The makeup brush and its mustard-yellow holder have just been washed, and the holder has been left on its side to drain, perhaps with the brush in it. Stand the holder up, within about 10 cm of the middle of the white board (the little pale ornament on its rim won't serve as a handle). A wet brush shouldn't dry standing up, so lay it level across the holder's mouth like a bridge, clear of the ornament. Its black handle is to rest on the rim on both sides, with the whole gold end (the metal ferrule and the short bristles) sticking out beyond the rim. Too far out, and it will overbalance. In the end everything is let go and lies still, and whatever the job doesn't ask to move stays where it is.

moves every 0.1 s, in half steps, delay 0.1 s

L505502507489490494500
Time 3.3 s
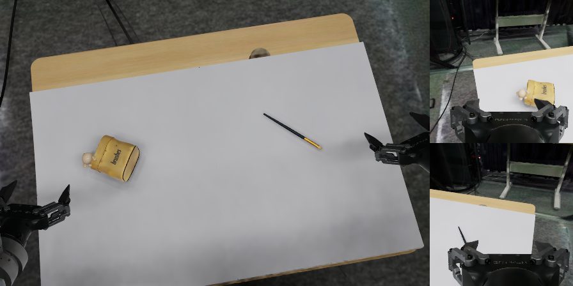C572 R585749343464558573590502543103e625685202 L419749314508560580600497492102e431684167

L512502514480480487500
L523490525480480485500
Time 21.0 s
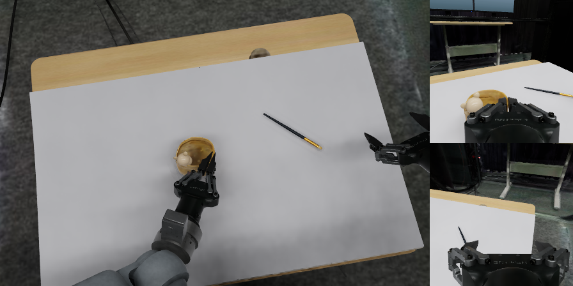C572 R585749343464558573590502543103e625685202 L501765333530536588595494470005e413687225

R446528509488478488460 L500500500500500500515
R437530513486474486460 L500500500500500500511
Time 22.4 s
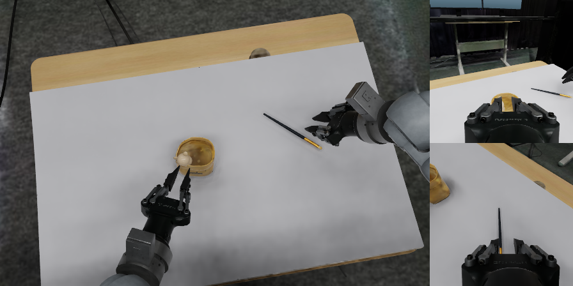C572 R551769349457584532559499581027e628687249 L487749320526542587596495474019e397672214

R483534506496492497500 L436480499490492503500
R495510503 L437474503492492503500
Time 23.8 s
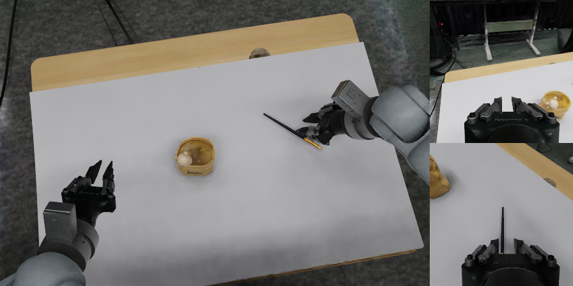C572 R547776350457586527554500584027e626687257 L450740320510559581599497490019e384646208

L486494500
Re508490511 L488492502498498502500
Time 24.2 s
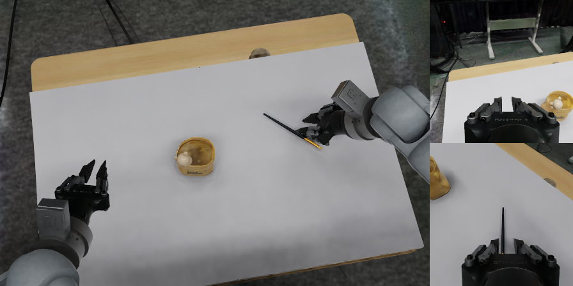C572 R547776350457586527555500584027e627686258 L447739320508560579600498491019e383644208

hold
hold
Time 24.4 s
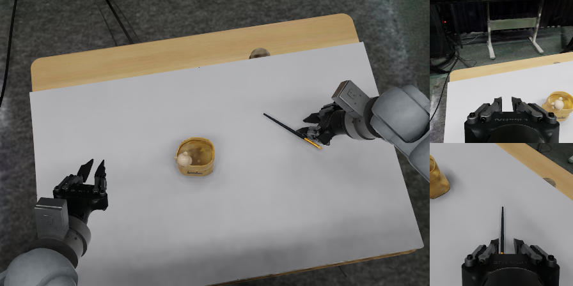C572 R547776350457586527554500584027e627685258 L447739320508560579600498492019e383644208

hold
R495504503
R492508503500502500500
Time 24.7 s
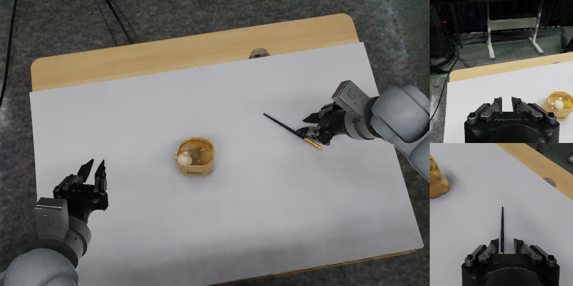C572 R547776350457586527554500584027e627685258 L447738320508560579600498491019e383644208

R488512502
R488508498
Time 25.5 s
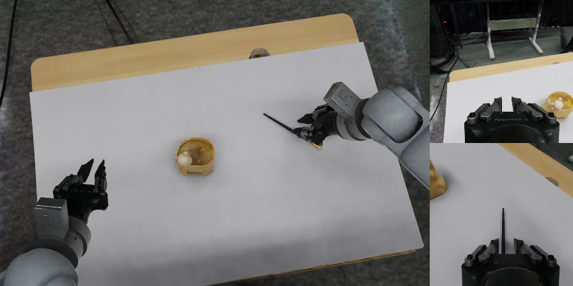C572 R544780352458586528555500583027e625686261 L447738320508560580600498491019e383643208

R488510502
R492512503
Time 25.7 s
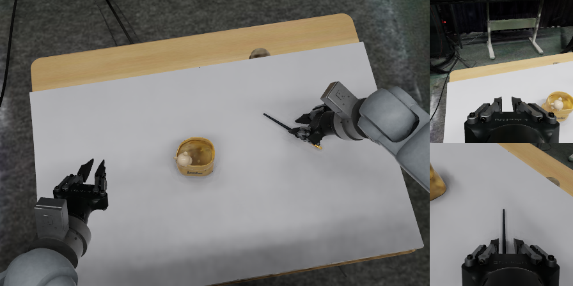C572 R543780352458586528556500583027e624687261 L447738320508560580600498491019e383643208

R492512503e500494514
R494512501e502492514
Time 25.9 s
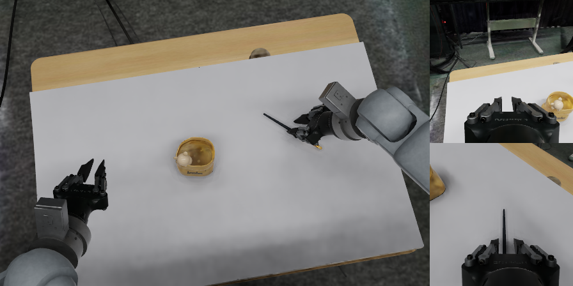C572 R542782352458586528556501583027e623687262 L447738320508560580600498491019e383643208

R500512500
R502512500
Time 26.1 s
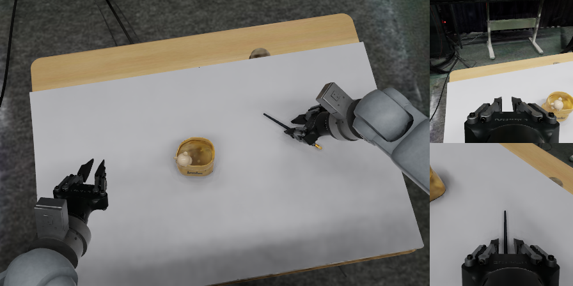C572 R542783352458586528556501583027e623686264 L447738320508560580600498491019e383643208

R500510500
R500500500
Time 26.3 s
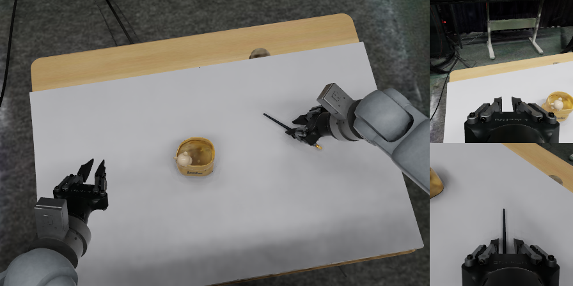C572 R542784353458586528556501583027e623686264 L447738320508560580600498491019e383643208

R500500500
hold
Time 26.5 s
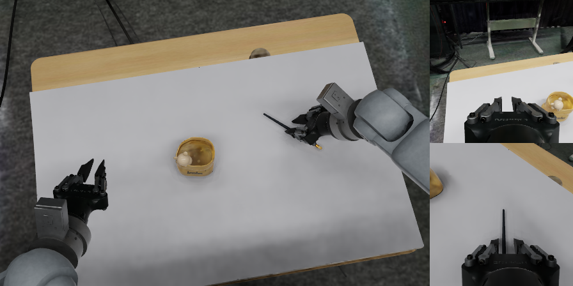C572 R542784353458586528556501583027e623686264 L447738320508560580600498491019e383643208

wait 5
R498500500500500500473
R498500500500500500473
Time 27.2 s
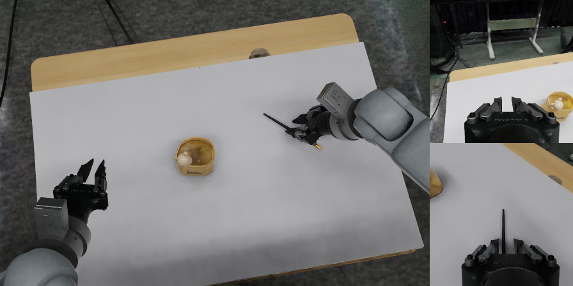C572 R542784353458586528556501583027e623686264 L447738320508560580600498491019e383643208

R500500500500500500485
hold
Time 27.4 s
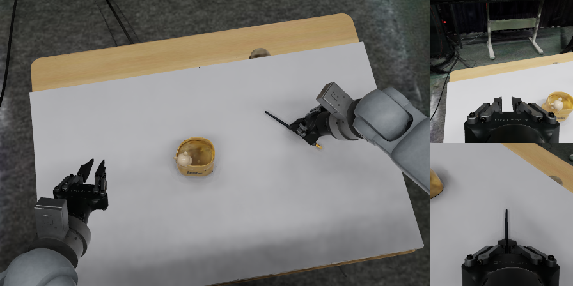C572 R542784353458586528556501583005e623686264 L447738320508560580600498491019e383643208

hold
hold
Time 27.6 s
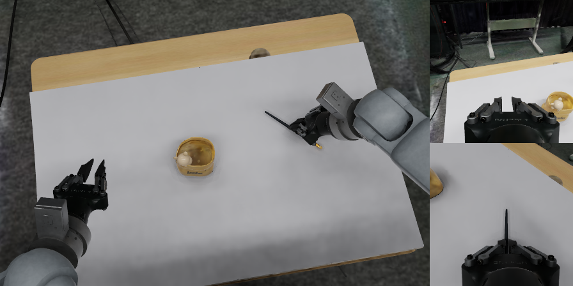C572 R542784353458586528556501583005e623686264 L447738320508560580600498491019e383643208

R492462497
R485424492
R456416484504502503497
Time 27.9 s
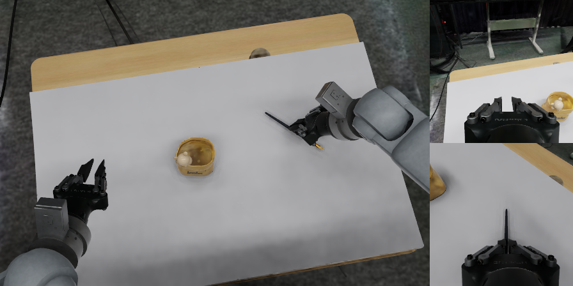C572 R541780352459587527556501583005e624685265 L447738320508560580600498491019e383643208

R434430470
R435454458501496496497
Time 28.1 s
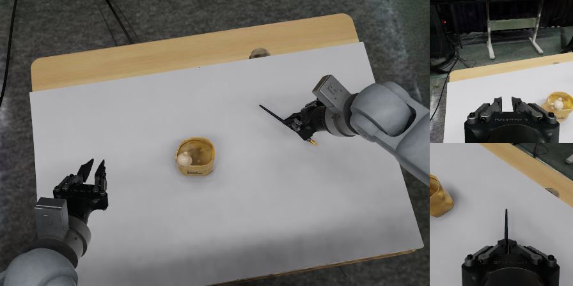C572 R538773352458586529559502581005e627681266 L447738320508560580600498491019e383643208

R440462465500498498497
R448468470
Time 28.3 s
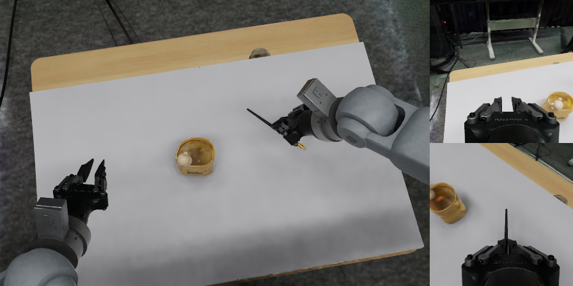C572 R531768347458586529559501581005e630673275 L447738320508560580600498491019e383643208

R448468468502500500497
R442466468
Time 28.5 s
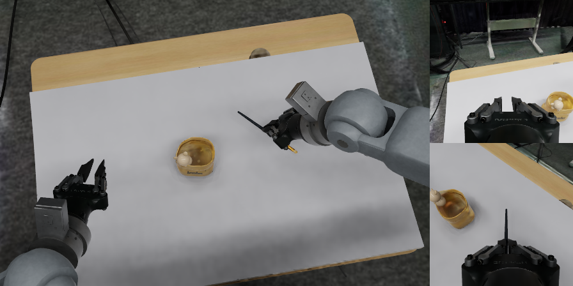C572 R525765344459586529559501581005e630670279 L447738320508560580600498491019e383643208

R438468467500500500497e480478542
R438470469e474484541
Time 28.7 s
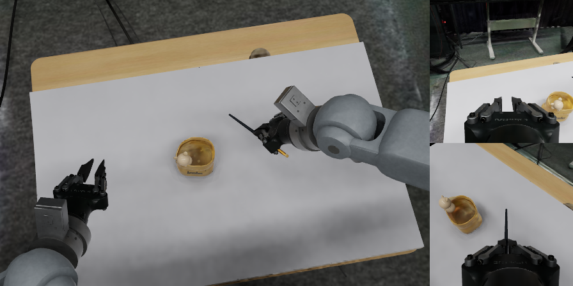C572 R519761341460586530560500580005e628668283 L447738320508560580600498491019e383643208

R438472469
R440474469500500502497
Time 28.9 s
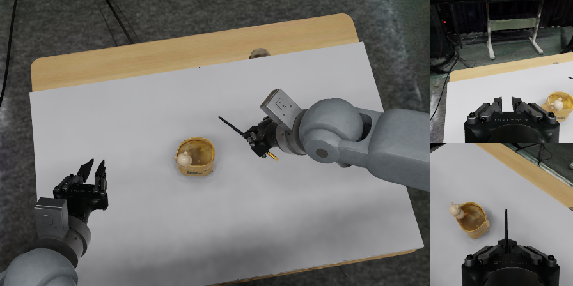C572 R513758338460587530561500580005e625667287 L447738320508560580600498491019e383643208

R463484479
R468494483
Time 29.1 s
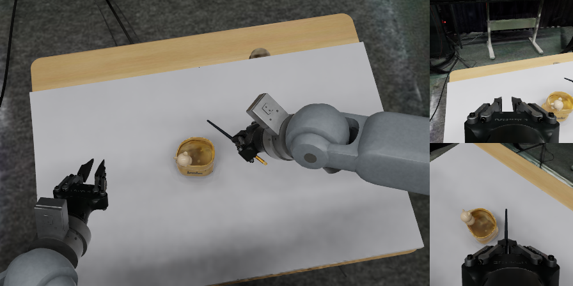C572 R508756335460586530561500579005e622668289 L447738320508560580600498491019e383643208

R472502484e478486529
R469502479e477480535
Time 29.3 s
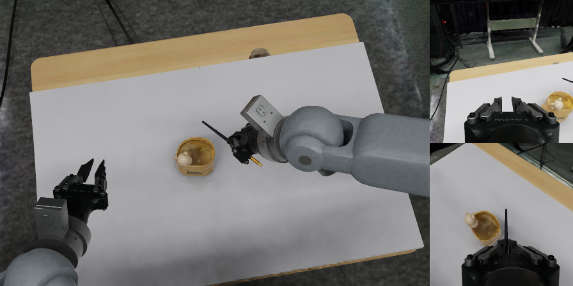C572 R505756334460586530561501579005e621667290 L447738320508560580600498491019e383643208

R479502491
R481502491
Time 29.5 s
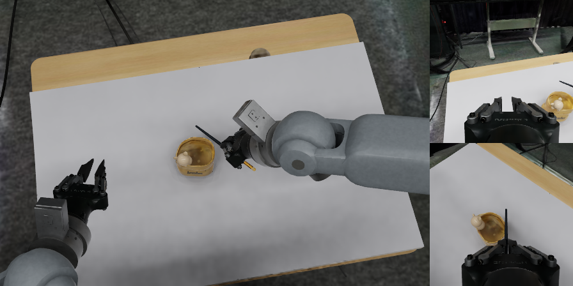C572 R503756332460586530561500579005e618666293 L447738320508560580600498491019e383643208

R483502492
R485502490e484474530
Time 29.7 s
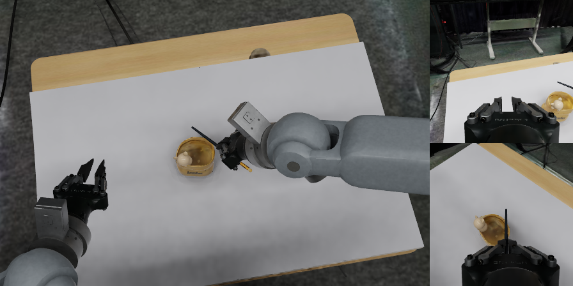C572 R501756332460586531560500580005e617666294 L447738320508560580600498491019e383643208

R485502490500502500496e481466536
R488500496
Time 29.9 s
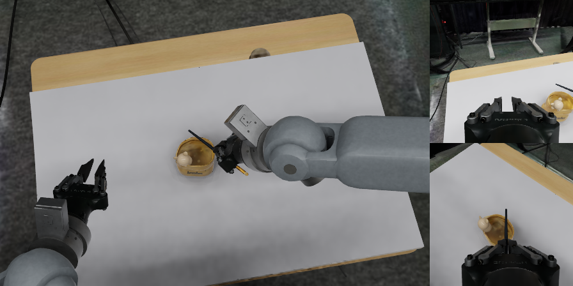C572 R499757331460586530561501579005e615664296 L447738320508560580600498491019e383643208

R487500492
R493500495e492484515
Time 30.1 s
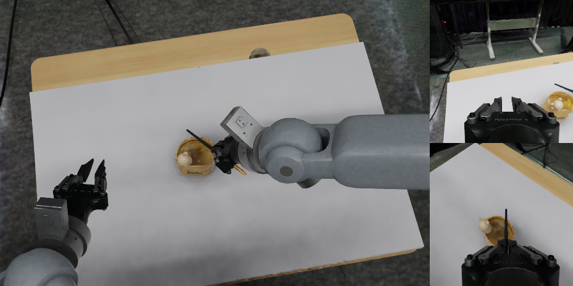C572 R498757330460586531561500579005e614662299 L447738320508560580600498491019e383643208

Re496482514
hold
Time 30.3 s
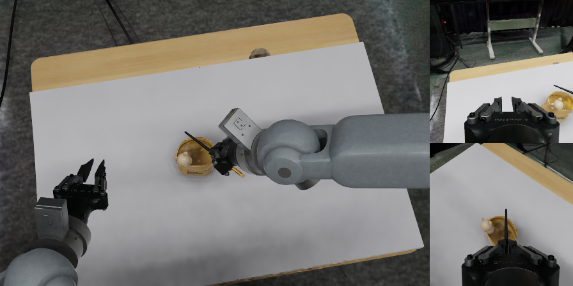C572 R498757330460586531561500579005e613661300 L447738320508560580600498491019e383643208

hold
hold
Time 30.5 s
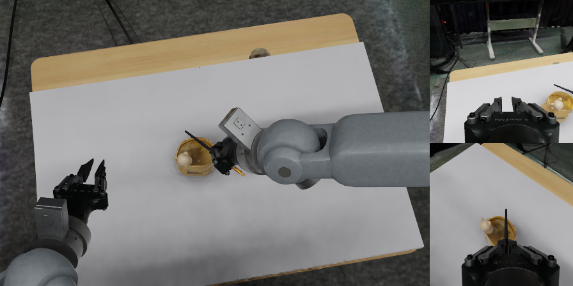C572 R498757330460586531561500579005e613661300 L447738320508560580600498491019e383643208

hold
R492512503500498502496
R483522508500494502496
R485524508e472482524
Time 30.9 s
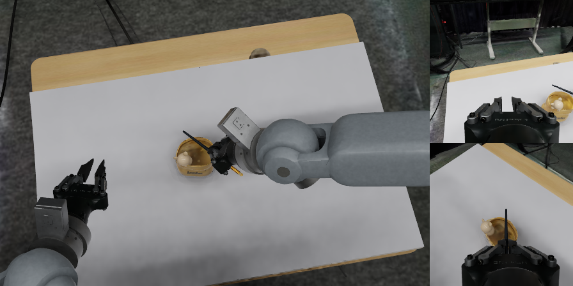C572 R496758330459586530560501580005e612661301 L447738320508560580600498491019e383643208

R489520507500496498497e472476528
R495510507
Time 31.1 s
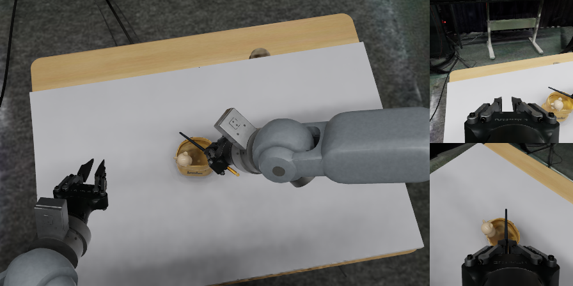C572 R495760331458586529559501581005e609659303 L447738320508560580600498491019e383643208

R497508506
R495510503
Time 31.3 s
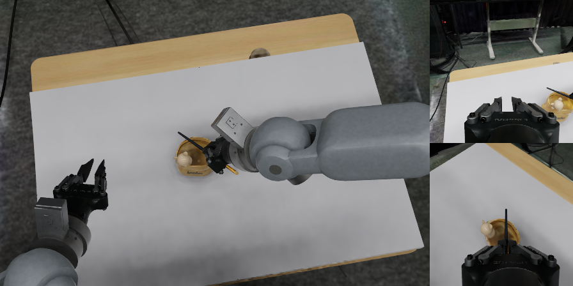C572 R494761331459586529558500581005e608658304 L447738320508560580600498491019e383643208

R494514501e481484518
R494516499e479480519
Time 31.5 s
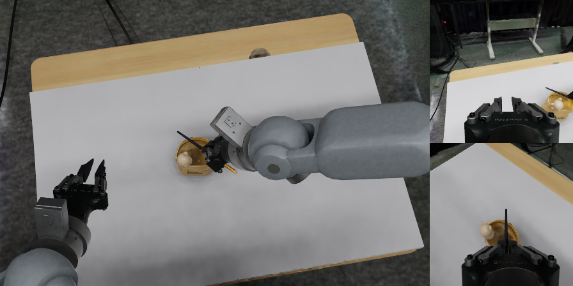C572 R494762332458586529558501581005e606658305 L447738320508560580600498491019e383643208

R495514503
R497508504
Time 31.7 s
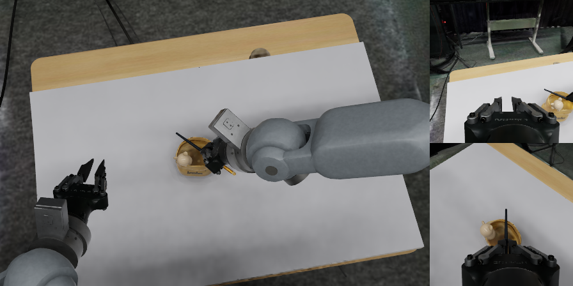C572 R493764332458586529558500581005e604656307 L447738320508560580600498491019e383643208

hold
hold
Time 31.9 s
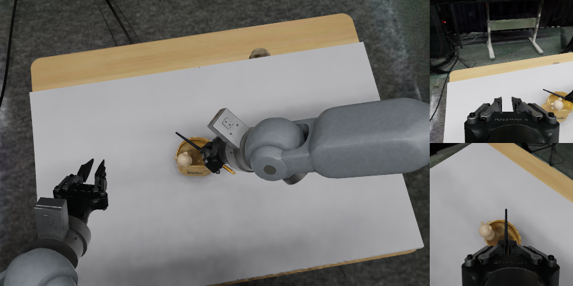C572 R493764332459586529558500581005e604656307 L447738320508560580600498491019e383643208

hold
hold
R500502498500498500514
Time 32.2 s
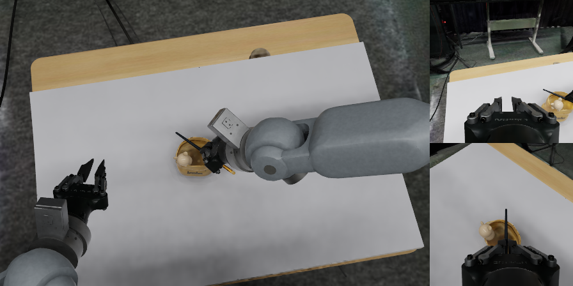C572 R493764332459586529558500581005e604656307 L447738320508560580600498491019e383643208

R500502498500498500513
R500500500500500500509
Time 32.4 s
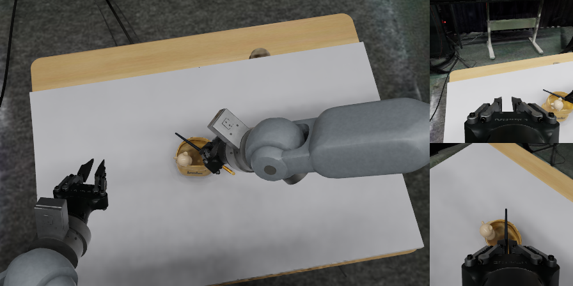C572 R493765332458586529558500582010e604656307 L447738320508560580600498491019e383643208

hold
hold
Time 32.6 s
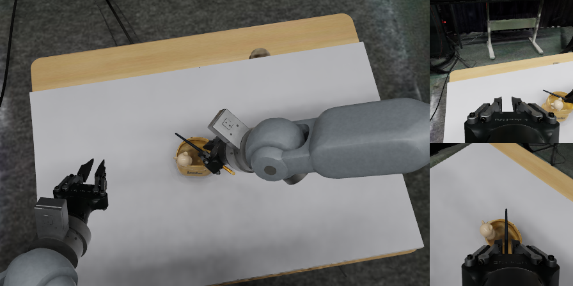C572 R493765332458586529557500582015e604656307 L447738320508560580600498491019e383643208

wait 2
R513472492
R527446484
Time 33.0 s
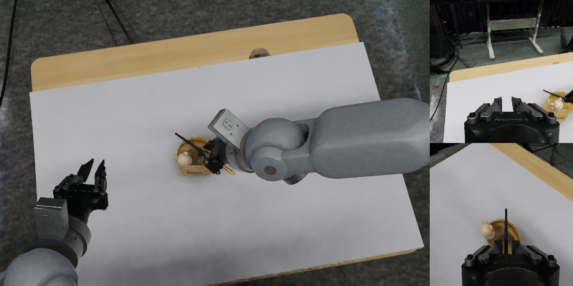C572 R493765332458586529557500582015e604656307 L447738320508560580600498491019e383643208

R544424486
R556416490
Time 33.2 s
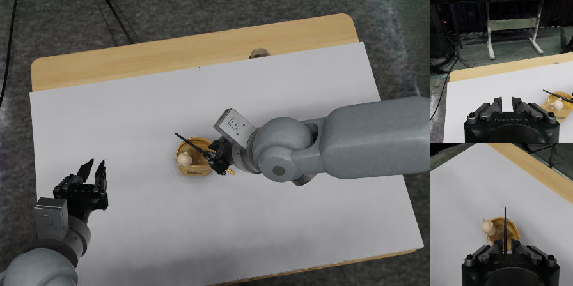C572 R497758330459586529558500582015e609652306 L447738320508560580600498491019e383643208

R565412497e572424488
R569412498e573418482
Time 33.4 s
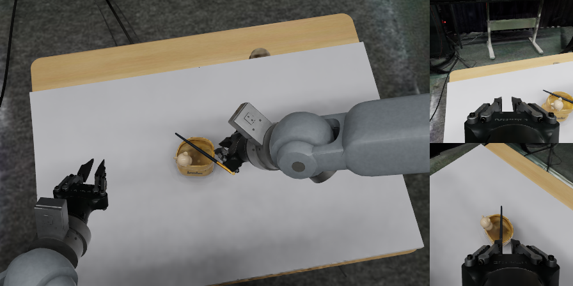C572 R501752329459586529558500582015e615649305 L447738320508560580600498491019e383643208

R573412500
R575414497
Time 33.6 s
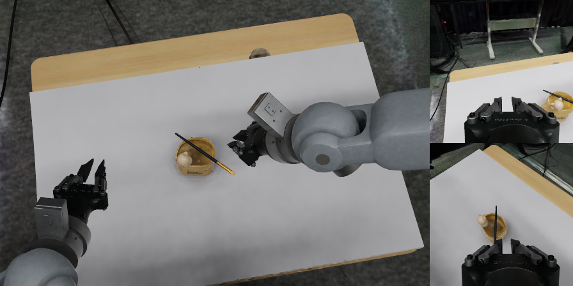C572 R510741329458586529558500582015e624638303 L447738320508560580600498491019e383643208

R543448498
R512482500e511478493
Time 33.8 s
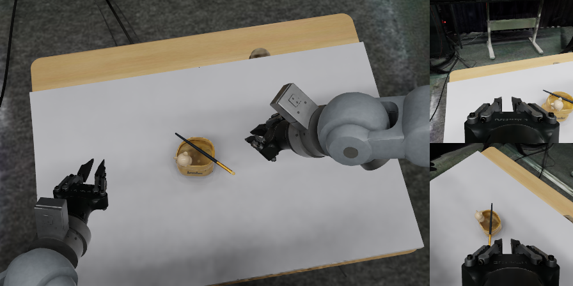C572 R517733329459586529558500582015e630633299 L447738320508560580600498491019e383643208

R501498496e497490504
hold
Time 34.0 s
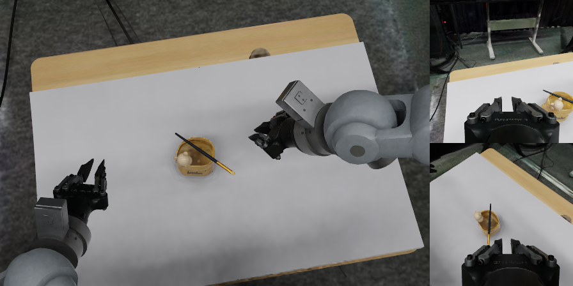C572 R517732329458586529558500582015e632631298 L447738320508560580600498491019e383643208

hold
hold
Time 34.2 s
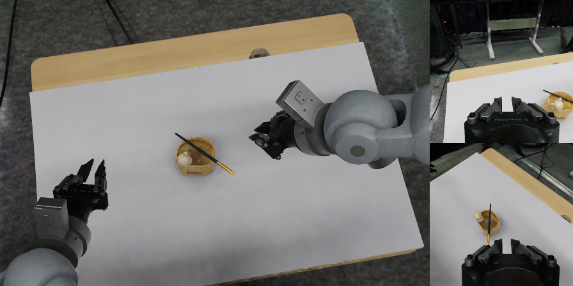C572 R517732329458586529558500582015e631631299 L447738320508560580600498491019e383643208

hold
hold
